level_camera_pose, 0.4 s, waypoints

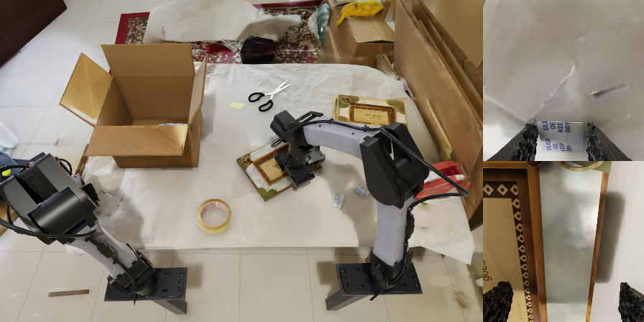R 148 813 469, -1 100 0, 51 1 -86, 74. L -468 831 359, -1 100 1, 81 0 58, 35. Camera 844, -1 84 55, 100 1 0
R537703367499600500551501414074 L383708340499600501581500558035

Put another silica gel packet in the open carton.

R536697371501600502566501425090 L383708339500600499580501560019
